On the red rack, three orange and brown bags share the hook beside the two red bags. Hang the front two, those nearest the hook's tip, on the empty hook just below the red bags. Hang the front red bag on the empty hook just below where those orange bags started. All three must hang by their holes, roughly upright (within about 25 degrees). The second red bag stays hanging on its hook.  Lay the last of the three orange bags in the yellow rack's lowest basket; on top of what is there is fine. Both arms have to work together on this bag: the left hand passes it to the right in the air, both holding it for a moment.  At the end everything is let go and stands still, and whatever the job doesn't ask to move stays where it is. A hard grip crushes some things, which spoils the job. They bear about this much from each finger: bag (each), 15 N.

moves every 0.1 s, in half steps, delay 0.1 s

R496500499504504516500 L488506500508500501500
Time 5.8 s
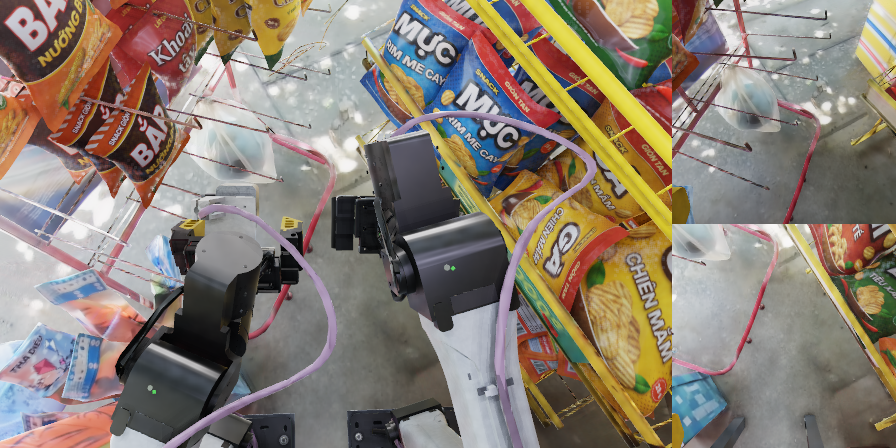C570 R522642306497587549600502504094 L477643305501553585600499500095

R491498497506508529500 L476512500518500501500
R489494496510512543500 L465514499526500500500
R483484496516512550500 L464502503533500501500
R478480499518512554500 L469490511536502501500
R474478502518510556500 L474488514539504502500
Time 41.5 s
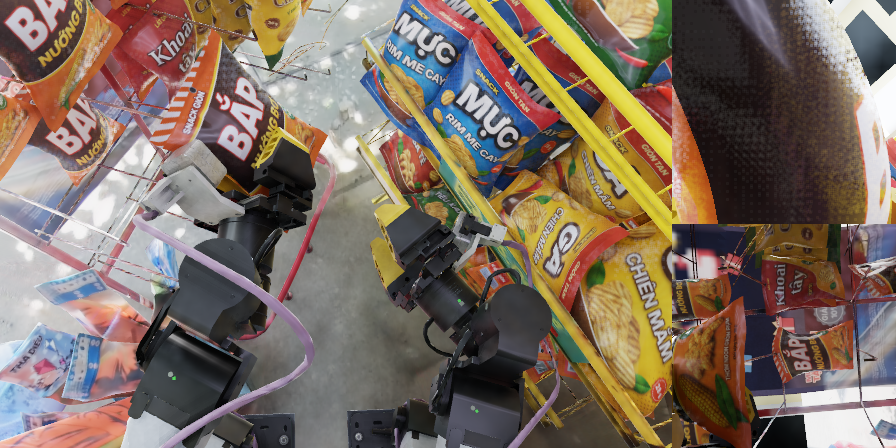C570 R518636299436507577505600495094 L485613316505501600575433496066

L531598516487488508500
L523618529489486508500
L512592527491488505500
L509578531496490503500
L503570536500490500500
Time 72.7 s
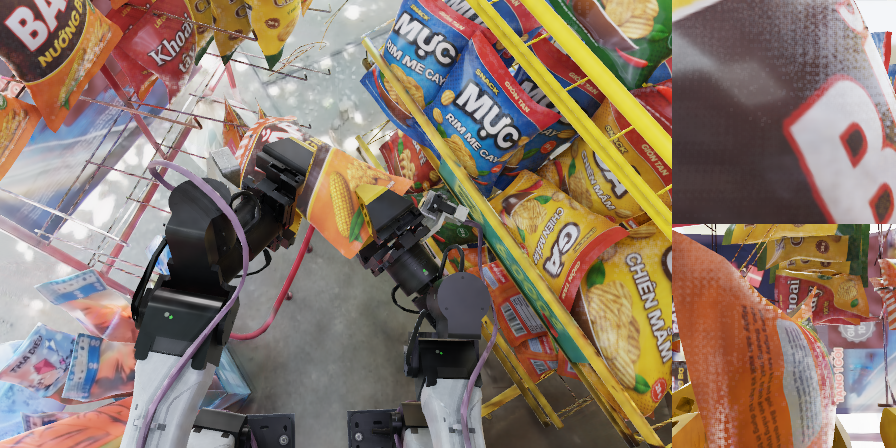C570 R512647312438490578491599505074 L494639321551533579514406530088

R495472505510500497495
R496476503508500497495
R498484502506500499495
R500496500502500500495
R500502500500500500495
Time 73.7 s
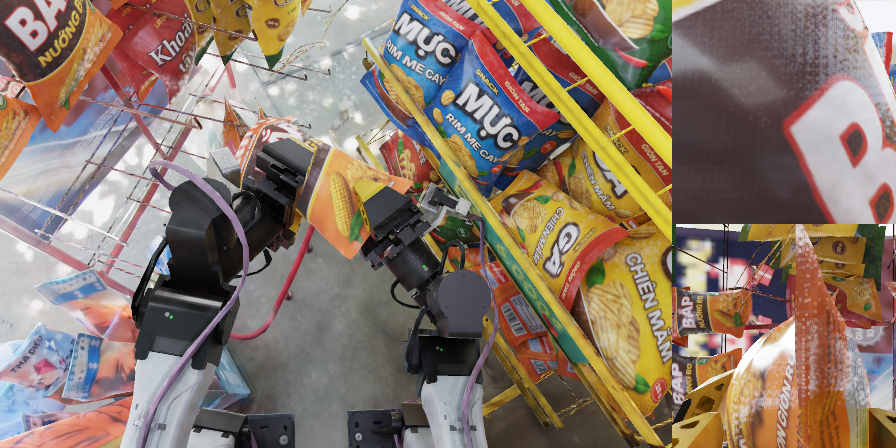C570 R512643313438487578492599510059 L494639321551533579514406530088

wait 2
R500502500498500500495
R500502500498500500495
R500502498500500500495
R500502498500500500495
R498502498500500500495
R498500498500498500495 L500504498
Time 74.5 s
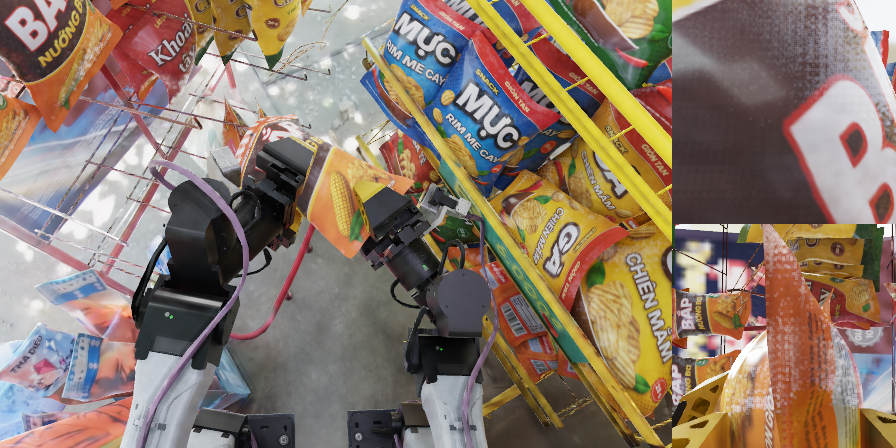C570 R512643313439487578492599510052 L494639321552532579514405529088

R498500498500498500495 L500504498
R500500498500498500495 L502504498
R500500498500500500508 L500504498
L500504498
L502504498
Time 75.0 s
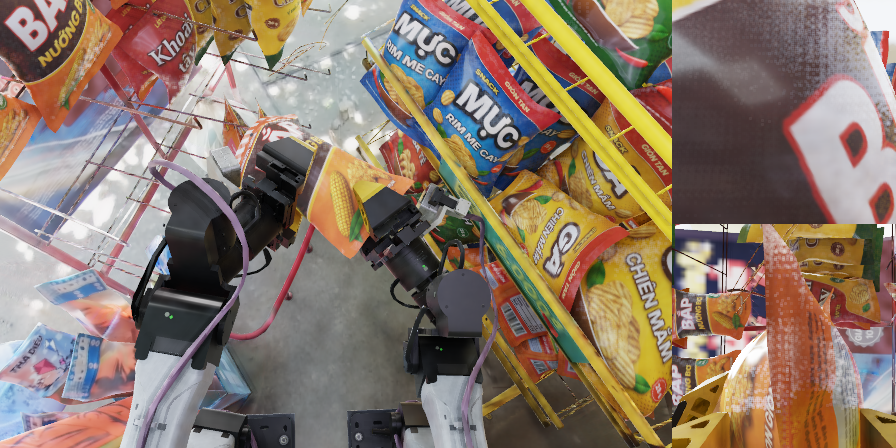C570 R512643313439487578492599510052 L494639321552532579514405529088

L500504498
hold
hold
hold
hold
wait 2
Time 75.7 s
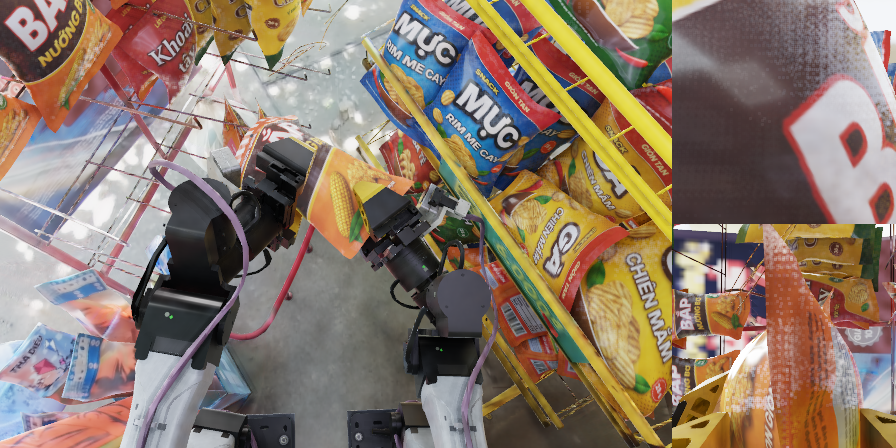C570 R512643313439488578492599509052 L494639321552532579514406530088

L500500500498500500514
L500502500498500500507
L500500500500500500505
L500496502
L500496502
L500496502
L490490485
L479484471
L464478449
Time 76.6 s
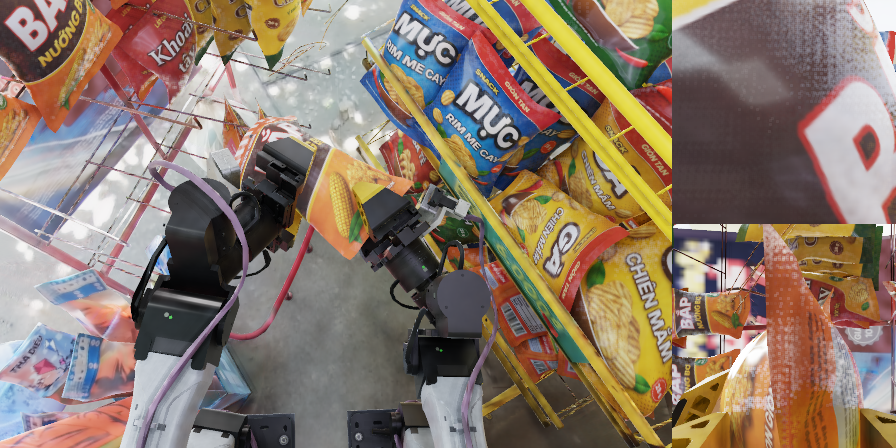C570 R511643313438488578492599509052 L493639320551534579514406531094

L459476431
R506520511499516504500 L454488434510500511500
R509540519497530507500 L451504443516498524500
R516560526495544509500 L457522472521496533500
R529562534495554509500 L463528495524496541500
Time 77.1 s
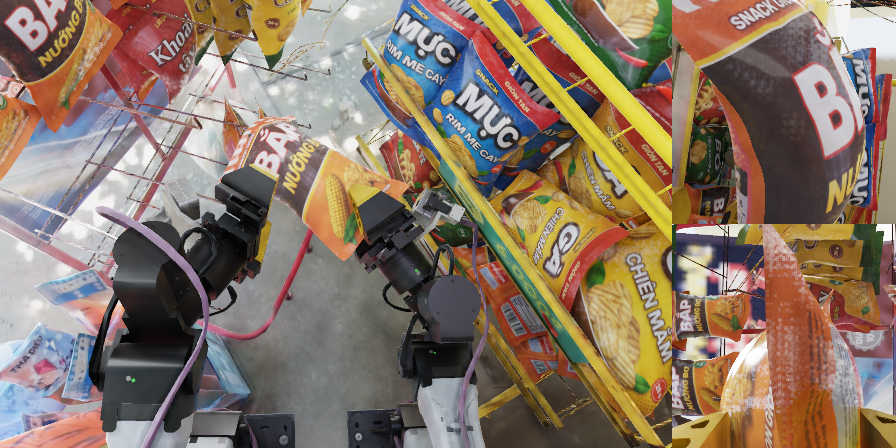C570 R510647313442487581491599510052 L482636309544532584518405526094

R546558540497560509500 L468528517527494545495
R555554542497562509500 L466518529533492548500
R565558543497562507500 L463506536540490549500
R569558540497562507500 L463496538544488548500
R556536526501546504500 L472482530538492535500
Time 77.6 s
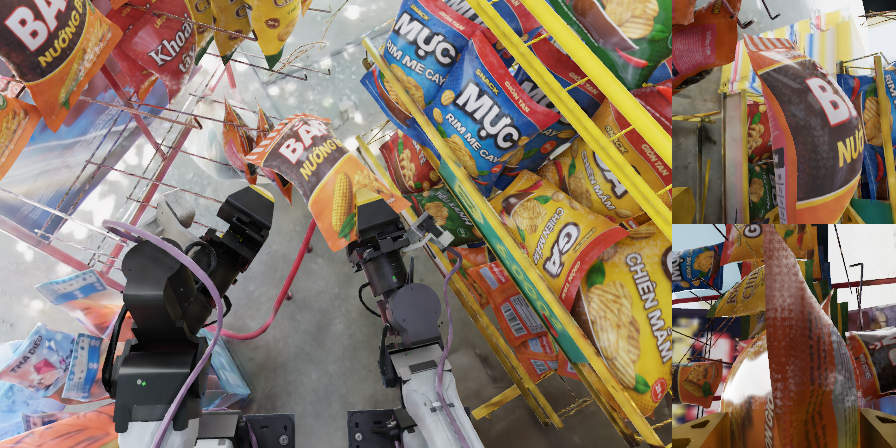C570 R514661319470491595491599506052 L476647311533534588542411519090

R554534522500542500500 L474476530535492533500
R556536522500538498500 L476474532536492535500
R550546525495534497500 L478482530533492533500
R557556528491536493500 L475490534532492536500
R565548531495540493500 L473490536532492538500
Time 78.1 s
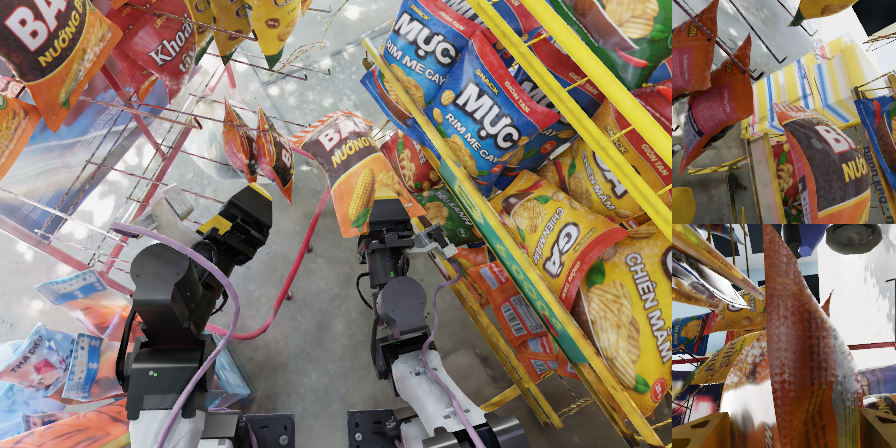C570 R522671324493496600493600504052 L472650315522527594559420509090

R561534527497536492500 L479484534529492532500
R572524536499538494500 L477482534531492534495
R579506543503540493500 L473478536534492537495
R571498542505536495500 L475478534531494534500
R573500542503536493500 L471476537530492536500
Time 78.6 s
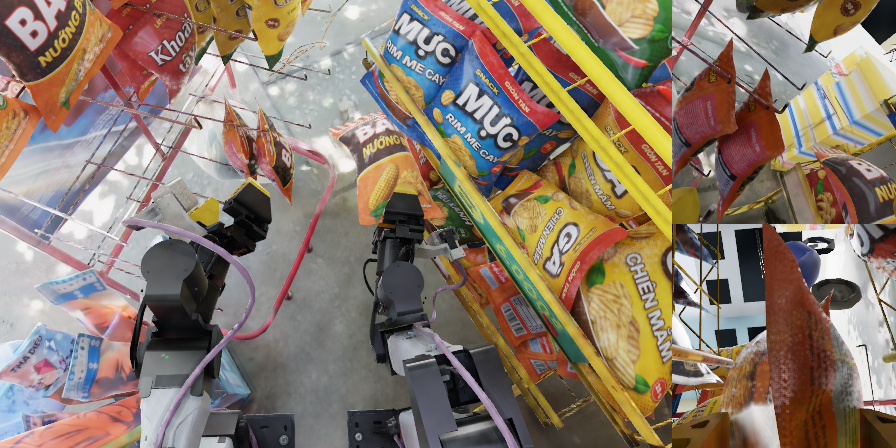C570 R533680330514500599498600500052 L468654321514522597574433504085

R577498543503538493500 L467470539530492538500
R575500541501536494500 L469470537529492534500
R579500541499536494500 L467472537528494536500
R583498538499536494500 L465470538526494537500
R585498540497536494500 L467468539526494537500
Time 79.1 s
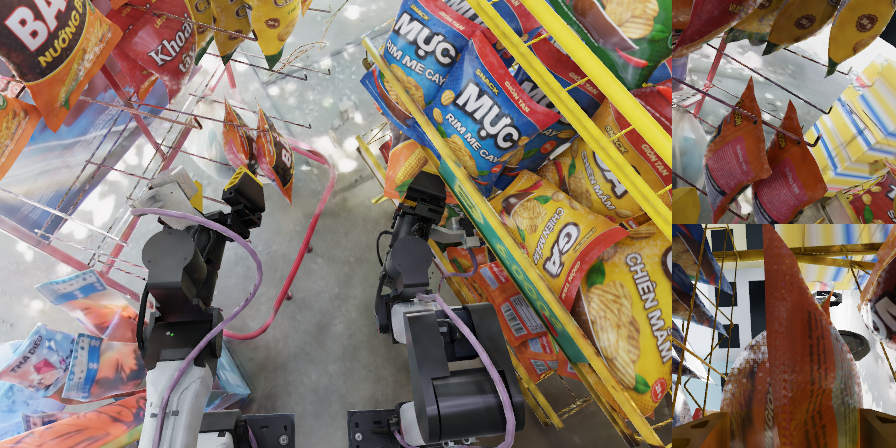C570 R545678338535496594501600503052 L462656328507516599586450502085

R572510534493530497500 L461466548527494543495
R558522524492522499500 L456462557527494548495
R537546515484514500500 L448456570530494552495
R524560509480508503500 L450444574532496554500
R513554506482506503500 L466430560533498544500
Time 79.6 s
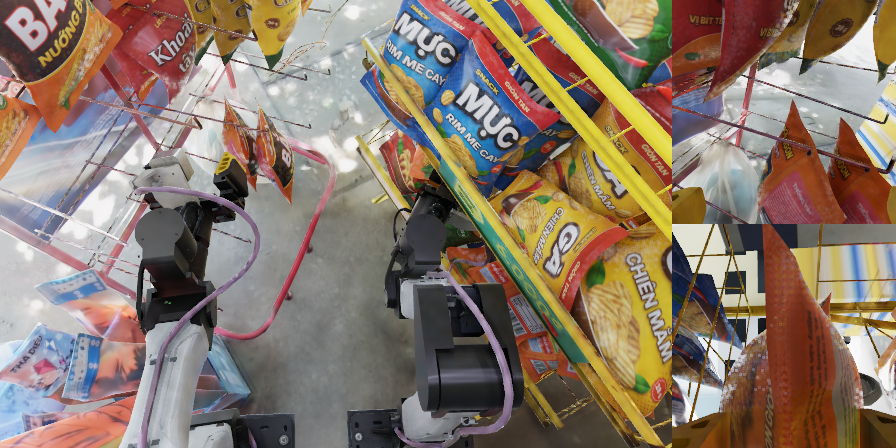C570 R556677343548494587503600505052 L454661338499513599596473504079

R511546506484504504500 L478428554532500536500
R509544505486504504500 L485432549528500528500
R509542505486502504500 L483442551526500522500
R509540505486502504500 L486454543521500517500
R509538505486502504500 L489456536520500515500
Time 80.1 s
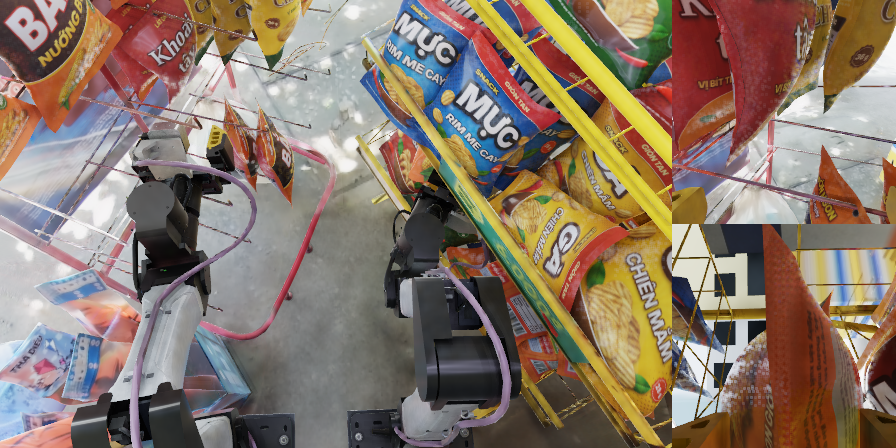C570 R556681343549498587502600501052 L449659348497505600600491503079

R509536505488502504500 L490456530520500511500
R509536505488502504500 L492456527520500511500
R509538505488502504500 L492458526518500510500
R509536503488502504500 L493458523515500508500
R509538503488502504500 L496460517515500506500
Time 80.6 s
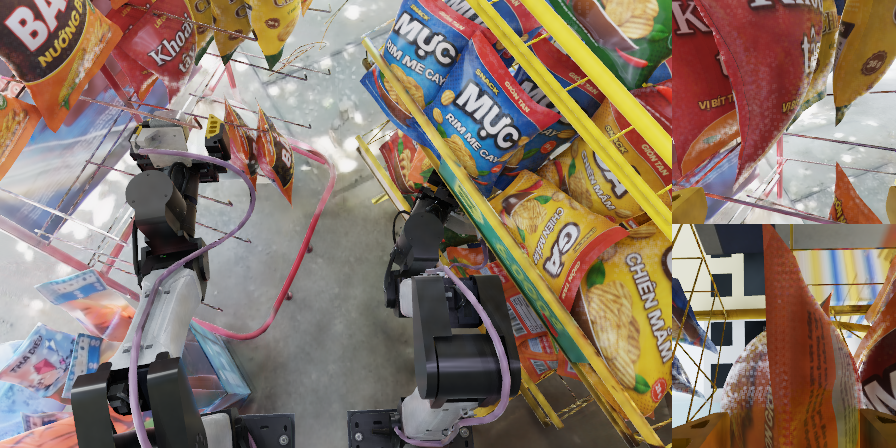C570 R556682343549499587502600500052 L448658352497502600600497504079

R509540503486502504500 L498462510515500504500
R509540503486502504500 L497466509514500502500
R509538503486502504500 L499468508512500502500
R509536503488502504500 L499470508512500502500
R509534503488502502500 L499472506510500501500
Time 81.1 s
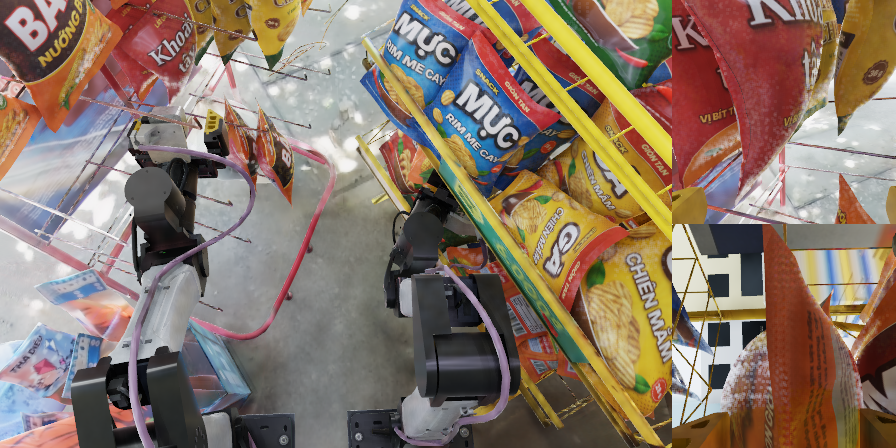C570 R556683343549501587501600499052 L447657354497500600600498503079

R509532503488502502500 L501478504508502501500
R509532503488502502500 L500488502
R507526503490502501500
R505516503494502501500
R502510502 L500504500
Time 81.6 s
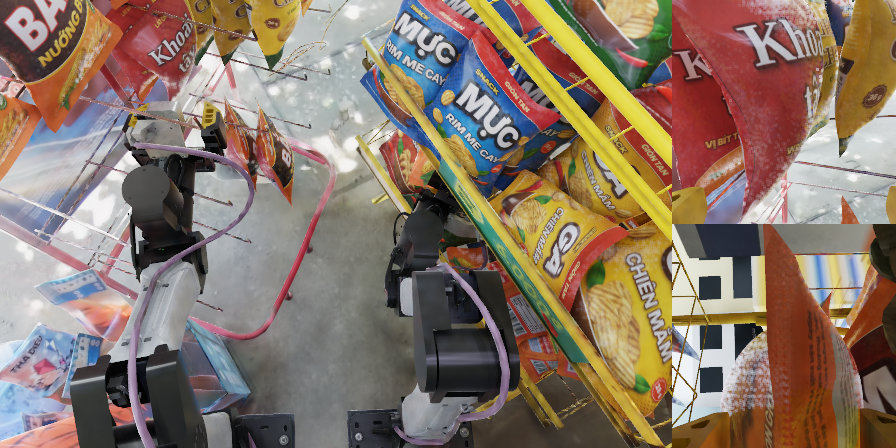C570 R557686343550504587500600496052 L447653354496495600600499504079

R502510500
R502510500
R500510500
R500510500
R500510498
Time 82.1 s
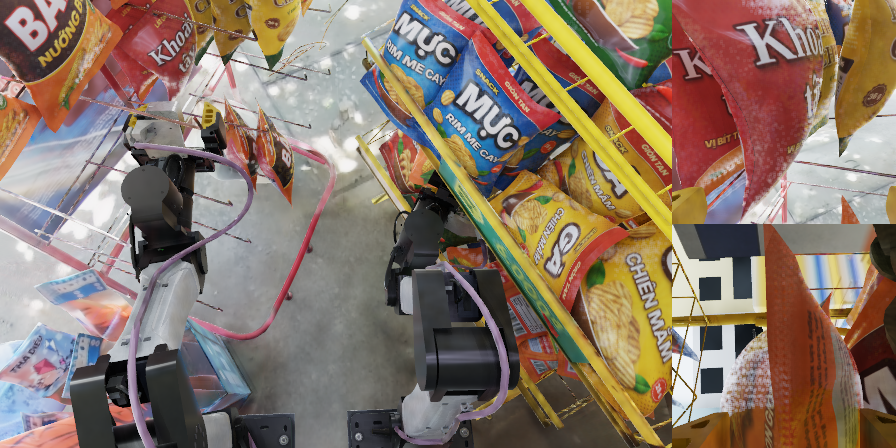C570 R557686344550504587500600496052 L447653354497495600600499503079

R500508498
R500508498
R500508498
R500508498
R500508498
R500508498
R500508498496500501519
R500506498498500500519
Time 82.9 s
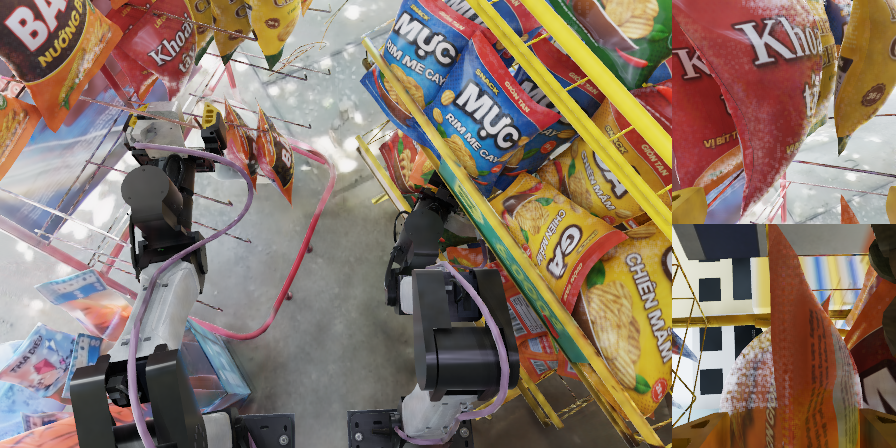C570 R557687344550506586500600493059 L447653354497495600600499503079

R498498498502498500511
R498480500508498501500
R500476500510500501500
R498476500510500501500
R498482500510500501516
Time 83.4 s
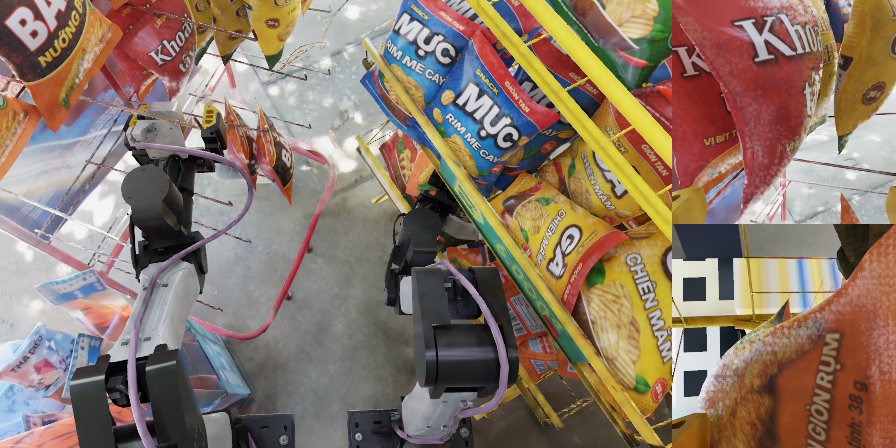C570 R557690343550509586500599489070 L447654354497496600600499503079

R498488500510500501516
R495496493508500501515
R492506485504500499507
R481506464
R470500450
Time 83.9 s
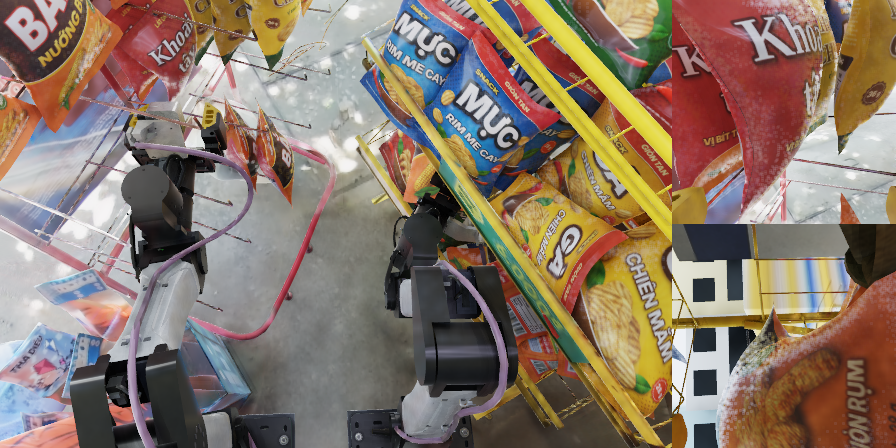C570 R557690342551507586500600493091 L447654354497496600600499503079

R454486438
R448476433
R462476451
R466466459504496501500
R461460457500490502500
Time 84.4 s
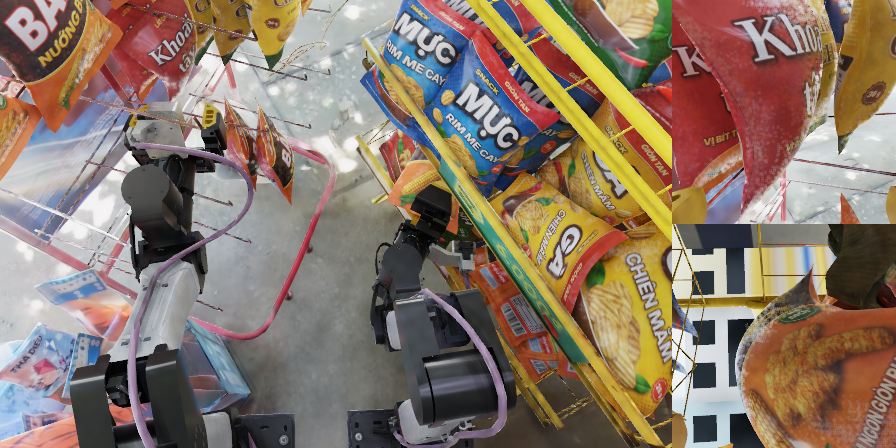C570 R548688330548506587501600493091 L447654354497496600600499503079

R448458451498484502500
R434452453496472503500
R429460458492464501500
R427464460488454500500
R424468465486448498500
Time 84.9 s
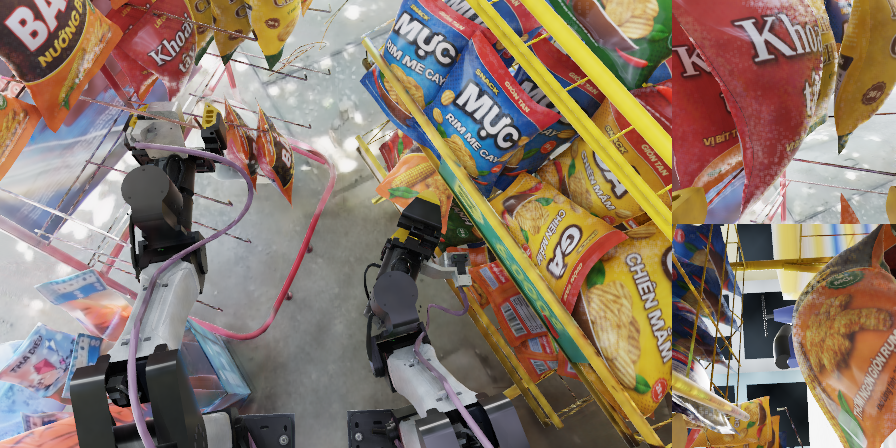C570 R538674321535500594500600500091 L447654354497496600600499503079

R425478469481444495500
R423486471479440493500
R425478473478438491500
R431462472483438492500
R439452469487438492500
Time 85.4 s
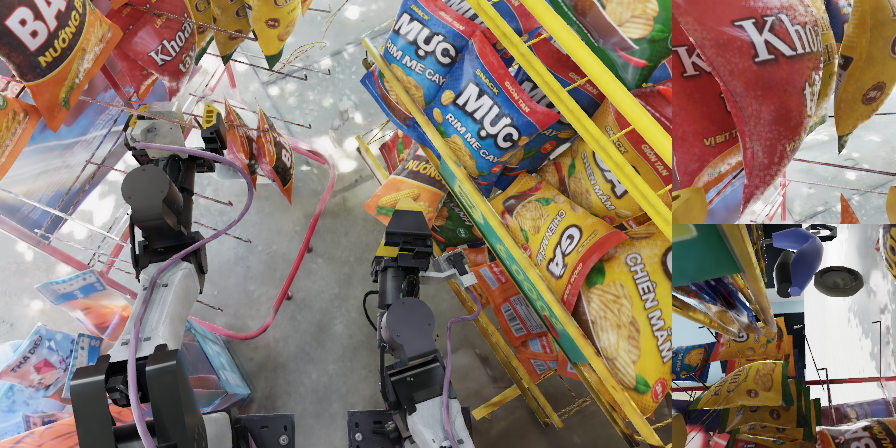C570 R527661313500501600500600499091 L447654354497496600600499503079

R444452466487438492500
R445450460487434494500
R447446455487432494500
R448440449487430496500
R449434445490428498500
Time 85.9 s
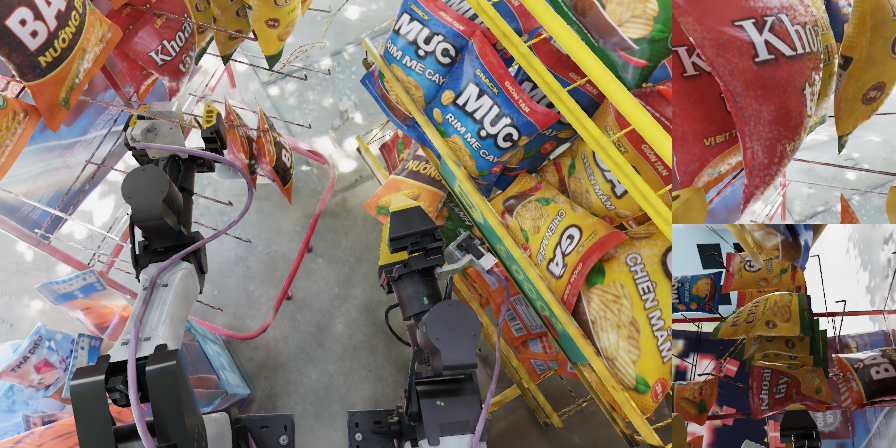C570 R524648308470505595504600496091 L447654354497496600600499503079

R451432441492428499500
R455436440492426499500
R458458450494442501500
R462476461496458501500
R465490469498472502500
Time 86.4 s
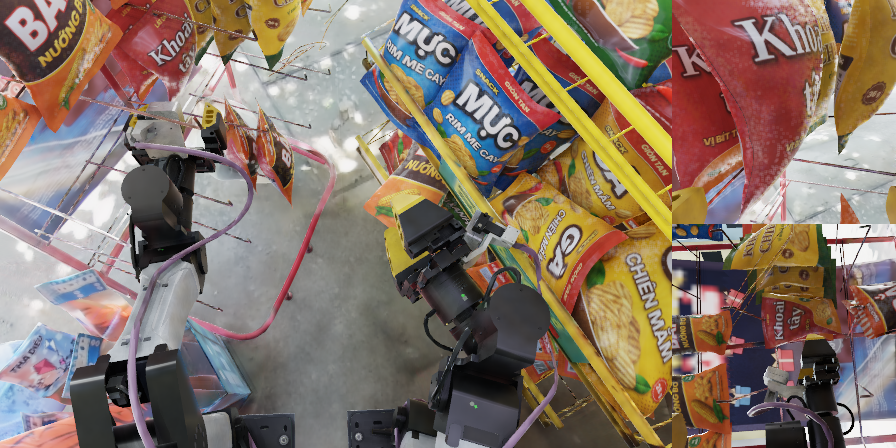C570 R522638302445507583505600495091 L447654354497496600600499503079

R476490477500482500500
R483486484502488500500
R488484488502492500500
R493484491
R495486495
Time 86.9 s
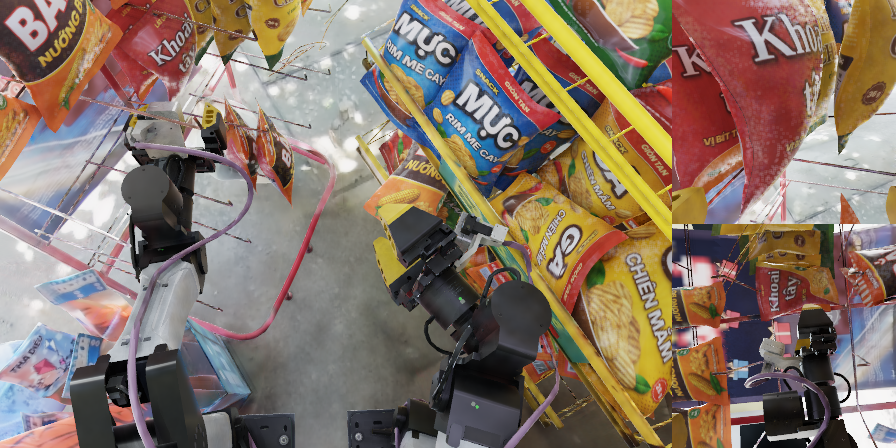C570 R519638300437508578505600493091 L447654354497496600600499503079

R497492496
hold
hold
hold
hold
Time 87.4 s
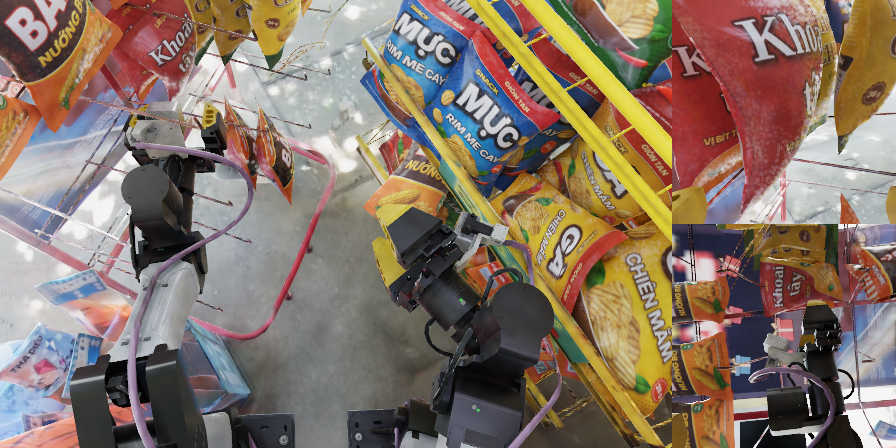C570 R519637299437508577505600494091 L447654354497496600600499503079

hold
L498498531
L495498559
L496500555
L500508555
L505510548
L506506554
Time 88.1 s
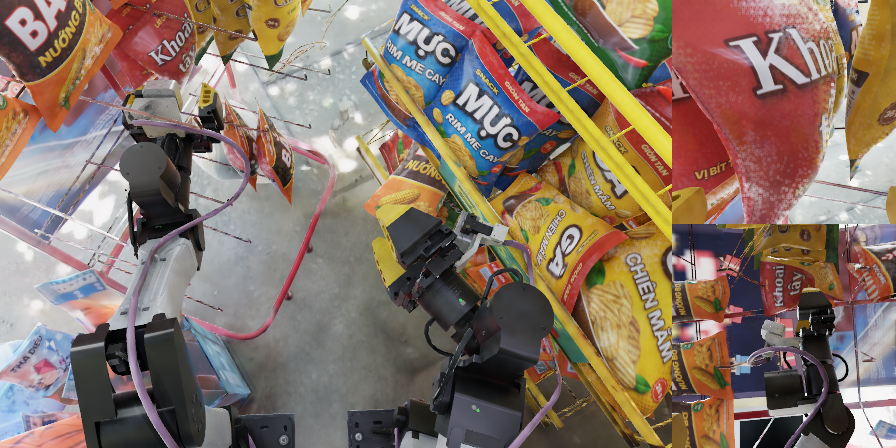C570 R519637299437508577505600494091 L445652364497494600600499503079

L505510544
L507514535
L511514531
L511514531
L512514528
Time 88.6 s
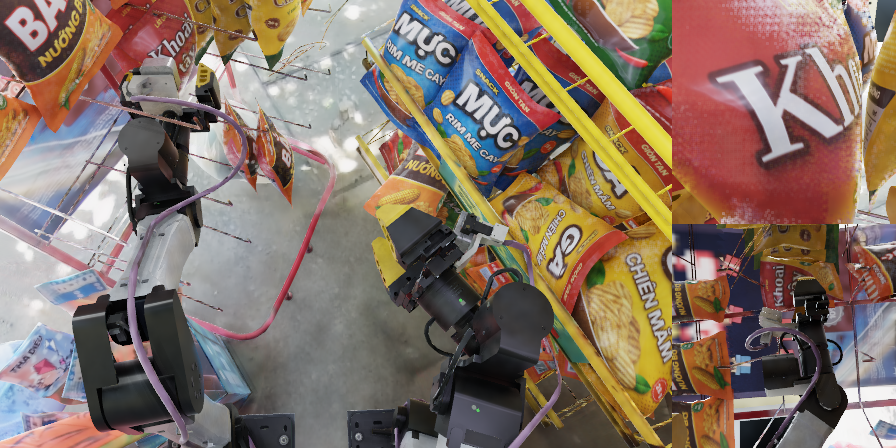C570 R519637299437508577505600494091 L444651371496494600600499504079

L512516525
L511516523
L511516523
L513514520
L512514514
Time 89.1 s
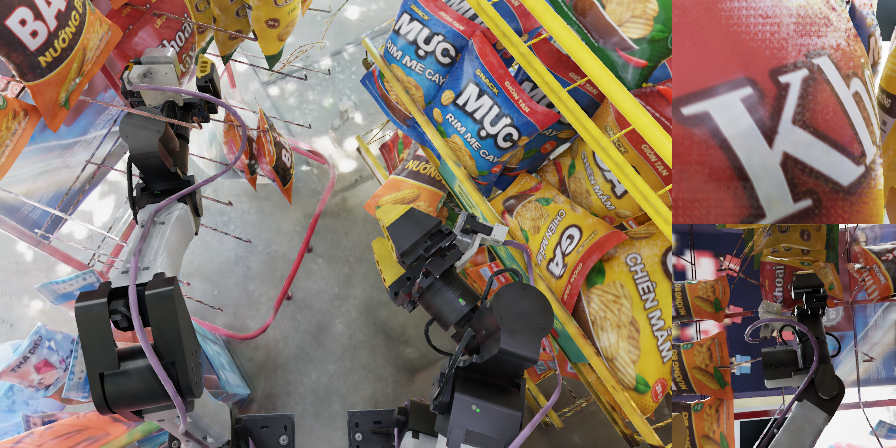C570 R519637299437508577505600494091 L443651374496494600600499504079

L514514510
L513516508496502499495
L513516508496502499495
L513516508496502499495
L513514508496502501495
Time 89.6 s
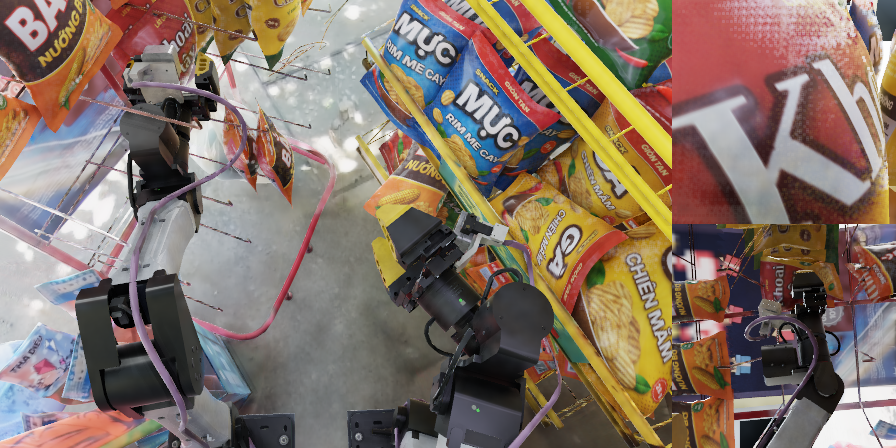C570 R519637299437508577505600494091 L444652375496494600600499504073

L511512506496502501495
L505508503498502500495
L500502502498500500495
L500500500500500500495
L500500500500500500495
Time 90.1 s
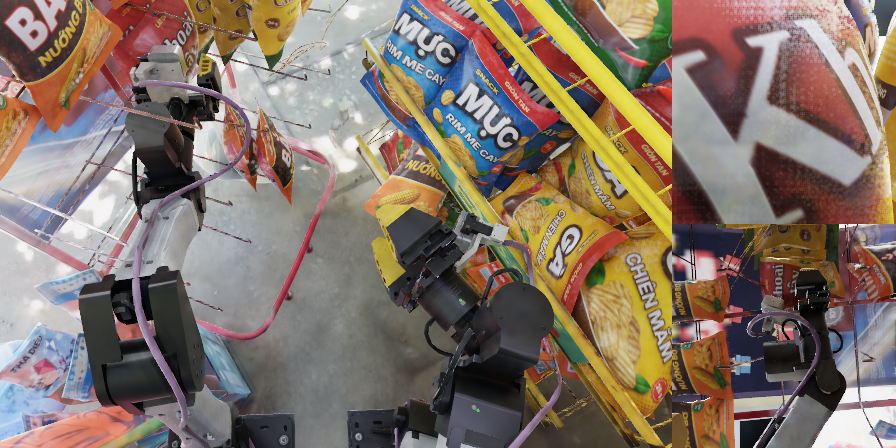C570 R519637299437508577505600494091 L445653376497496600600499503065

L500498500500500500495
L500500500500500500495
L500498500500500500495
L500498500500500500495
L500498500500500500495
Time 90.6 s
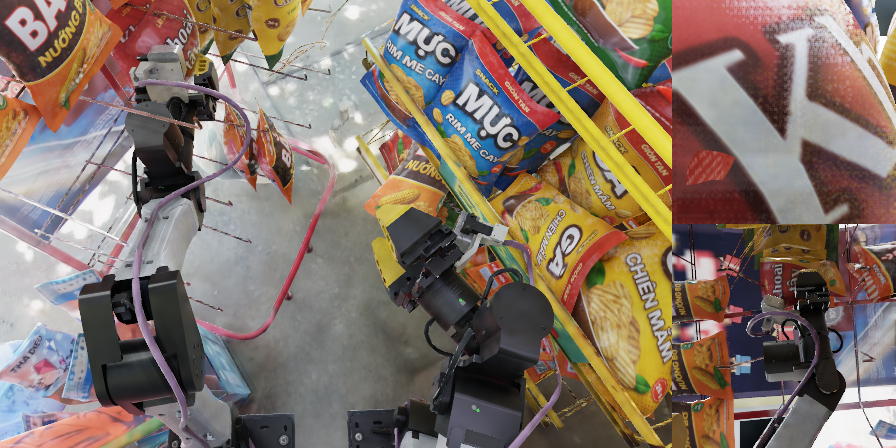C570 R519637299437508577505600494091 L445653376497496600600499503057

hold
hold
hold
L500498500500500500507
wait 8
L512494496501500496500
L521486493503500491500
L535482489504498485500
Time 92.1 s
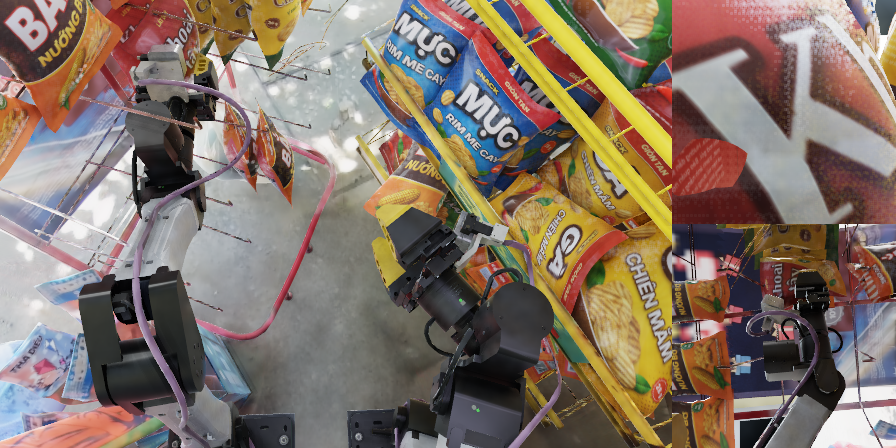C570 R519637299437508577505600494091 L445653376496496600600498504056

L544478483505496479500
L555474478502492473500
L557474473502488469500
L558472471497484466500
L560470469495482464500
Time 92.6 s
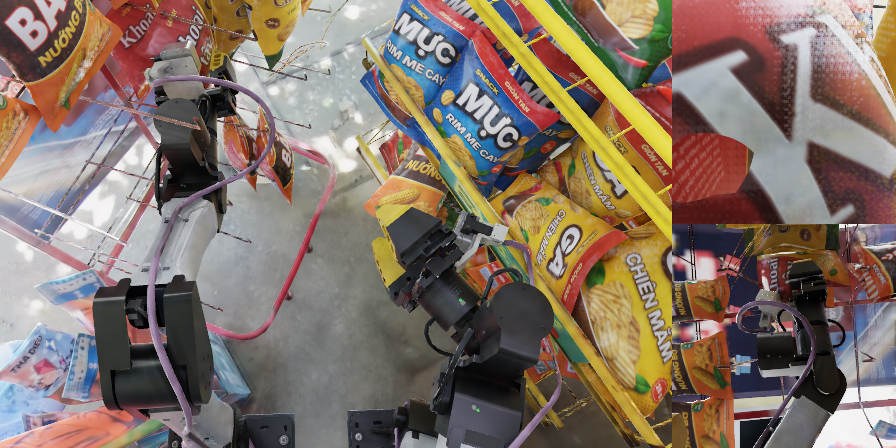C570 R519637299437508577505600494091 L452651376489498599598483511056

L558466469492480463500
L554464470490478461500
L548460467484486460500
L547454461480496461500
L552452458485508456500
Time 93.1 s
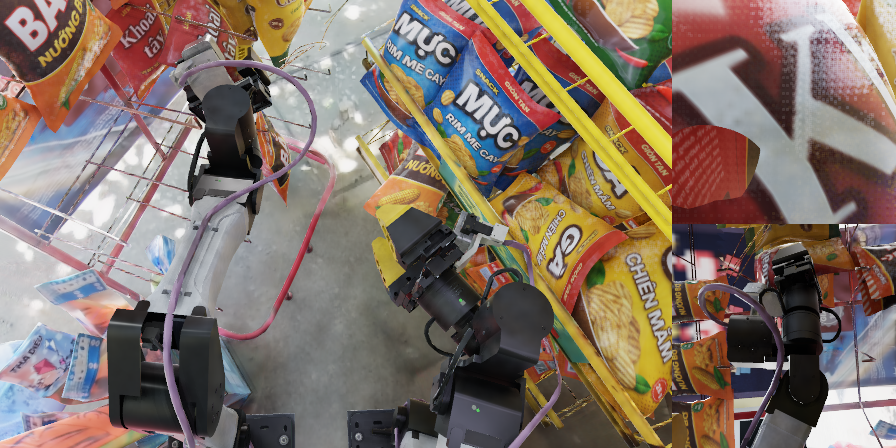C570 R519637299437508577505600494091 L463647372477509597589463525056

L557450459493516453500
L555460463503520455500
L552472470510522460500
L562472467517518465500
L575468461522514468500
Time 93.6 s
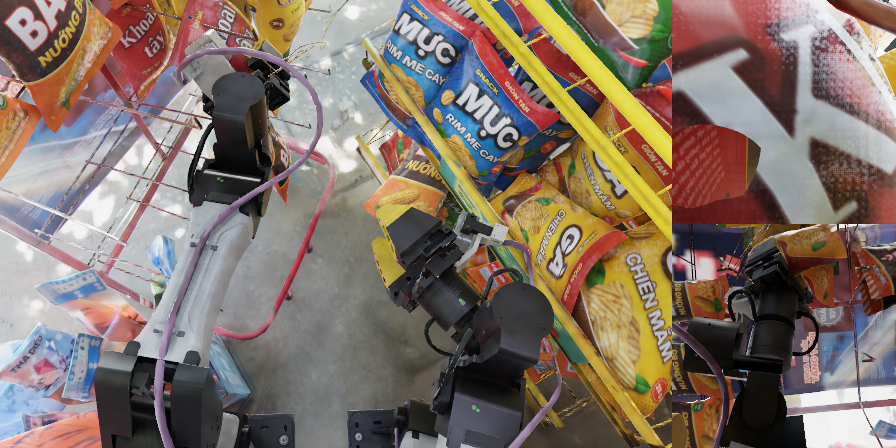C570 R519637299437508577505600494091 L472641367488517598579442520056

L568462466520510475500
L564460466521506481500
L552466468518502485500
L550468468518502487500
L538472472515502490500
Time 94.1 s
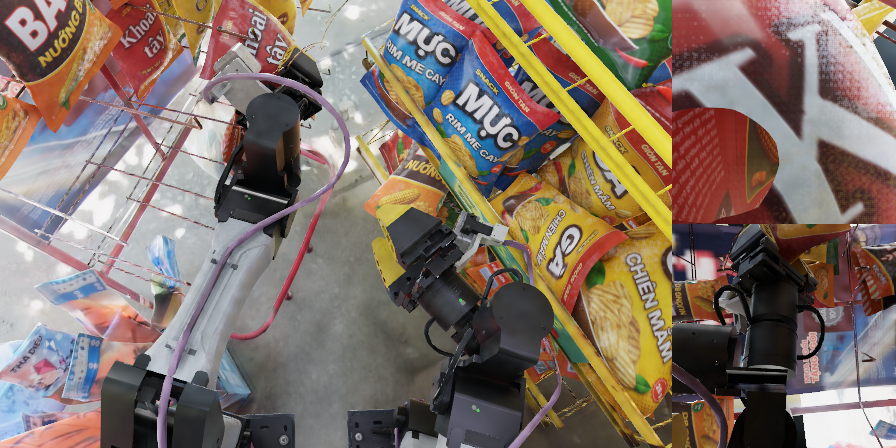C570 R519637299437508577505600494091 L485637362493509599572432511056

L531474475513500494500
L527476476512500496500
L525476476512502496500
L523478476510502497500
L521478477510502499500
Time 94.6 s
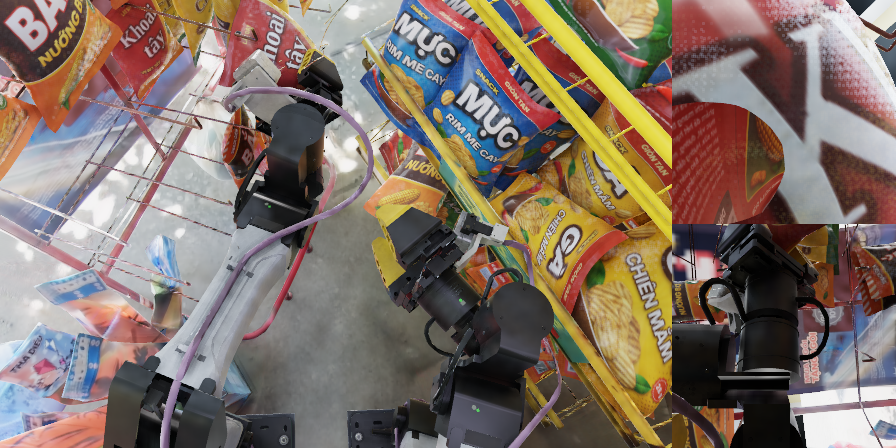C570 R519637299437508577505600494091 L491636360493505600571430509056

L521480477510502499500
L521480477510504499500
L521480477508504501500
L517482479508504501500
L508484483506502501500
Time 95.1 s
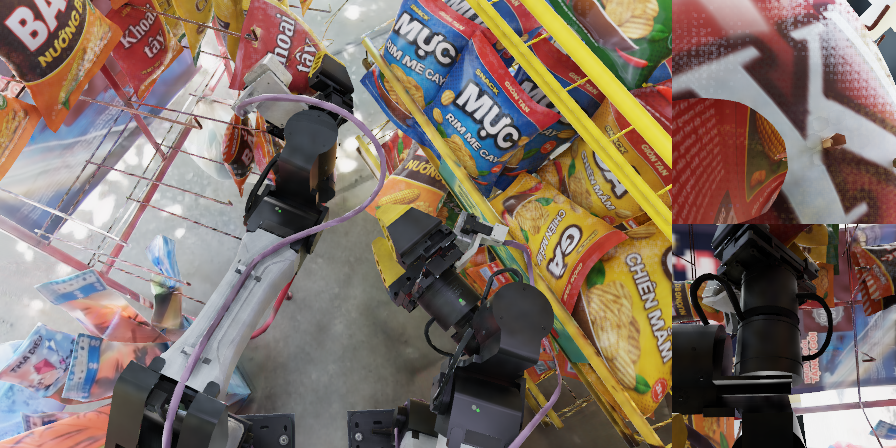C570 R519637299437508577505600494091 L494635358492503600570429508056

L504486483506502501500
L502486486506504501500
L502486486506504501500
L502486486506504499500
L502484488
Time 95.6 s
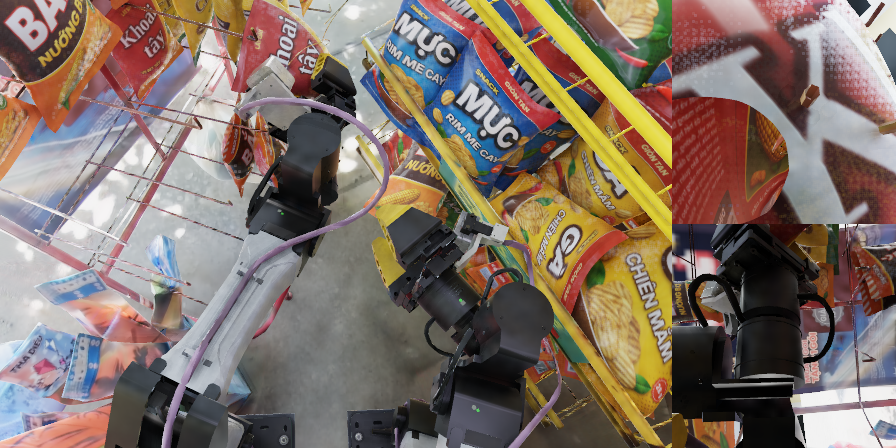C570 R519637299437508577505600494091 L495635358492503600571430507056

L501484492
L499488496
L500496500
hold
hold
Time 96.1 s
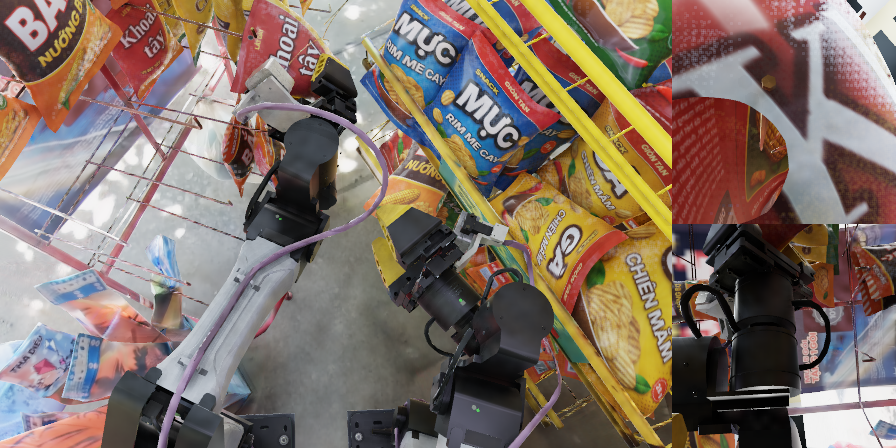C570 R519637299437508577505600494091 L495633356494500600570429504056

L498480500
L498460500500500502500
L498438500499500504500
L498420498
L503422491501502506500
L508434487499504506500
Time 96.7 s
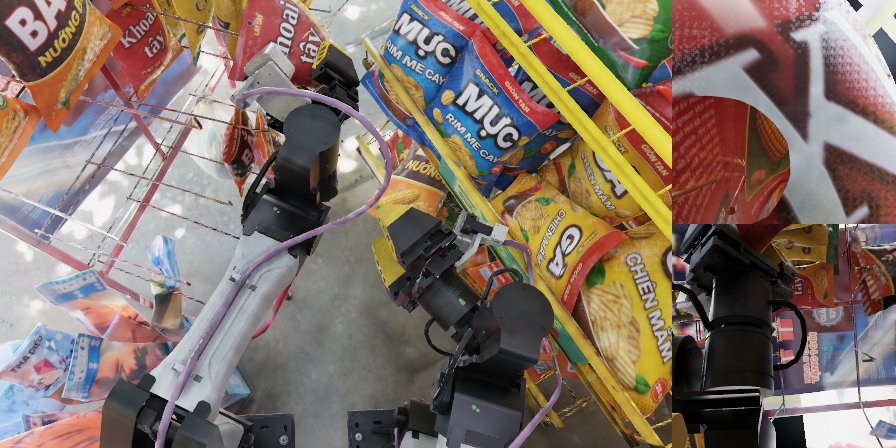C570 R519637299437508577505600494091 L496625357494501600572431505056

L528458474499506506500
L547470463503508506500
L539494448501510506500
L517518439497510507500
L498538436491510507500
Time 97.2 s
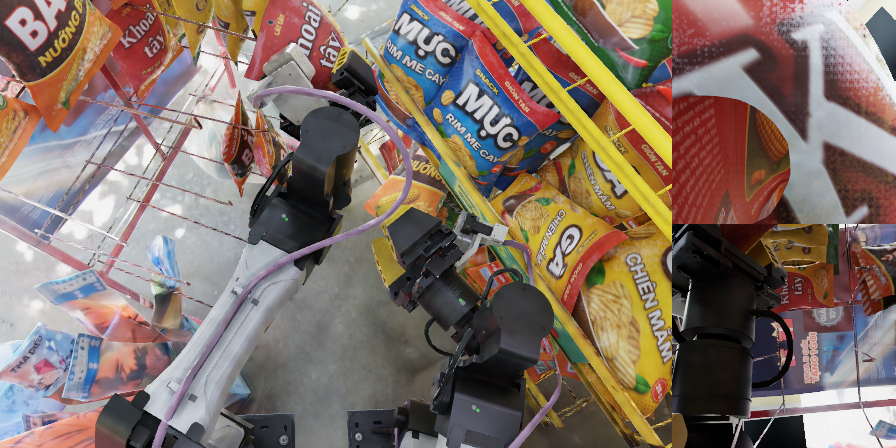C570 R519637299437508577505600494091 L501626351499505600576435504056

L501522451495508505500
L503532455493508505500
L503550455487506508500
L501572449483506509500
L500556462485504508500
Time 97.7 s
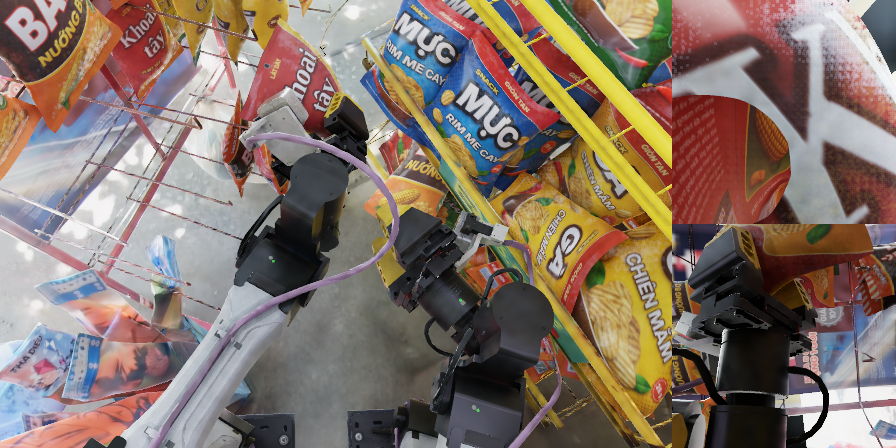C570 R519637299437508577505600494091 L500634341502511599578438505056

L492560463485502506500
L486570462481500509500
L481588454477498509500
L485574464479496509500
L485574464479496507500
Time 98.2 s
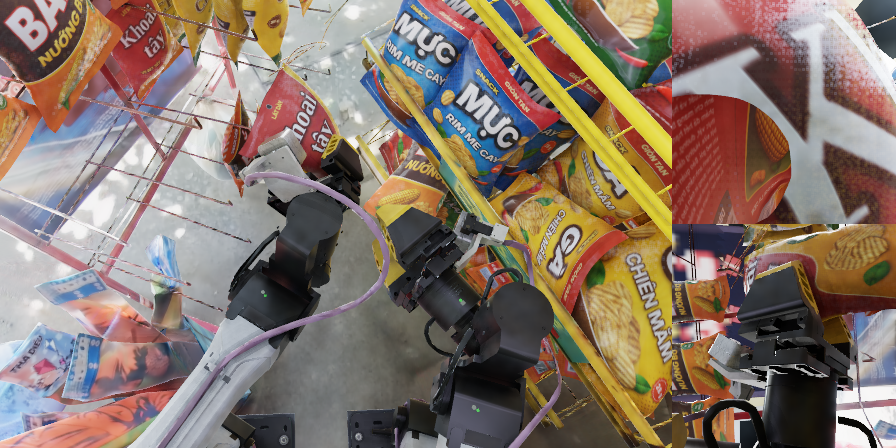C570 R519637299437508577505600494091 L499644332505518598581441507056

L482578460479494507500
L475592451477494507500
L476576461479492507500
L474574461481490507500
L473576457481490507500
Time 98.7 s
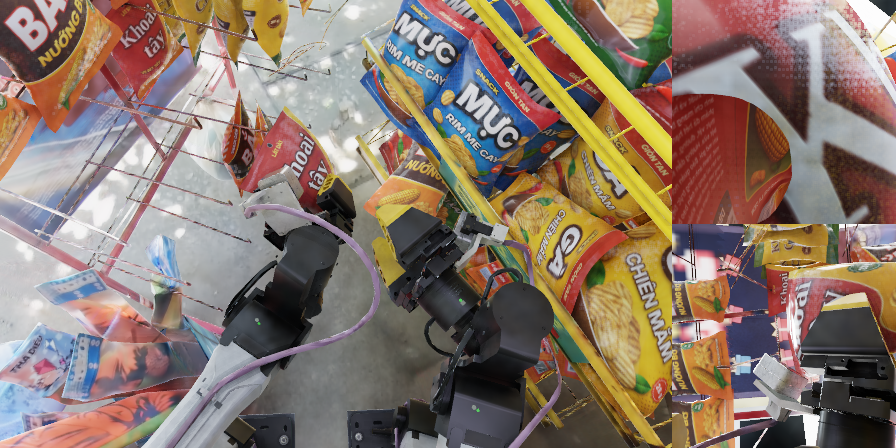C570 R519637299437508577505600494091 L497656324506527596583445510056

L468590448479490509500
L470576460481490509500
L463570469483488509500
L460564476485488508500
L456566474485488508500
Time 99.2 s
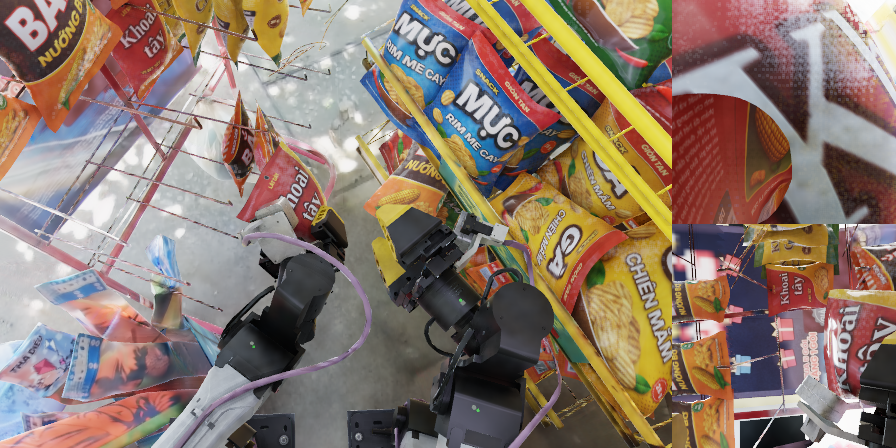C570 R519637299437508577505600494091 L494669315505535594585449514056

L458558478485488506500
L461550484487488506500
L466544487489490506500
L467538493489490506500
L467532499490492503500
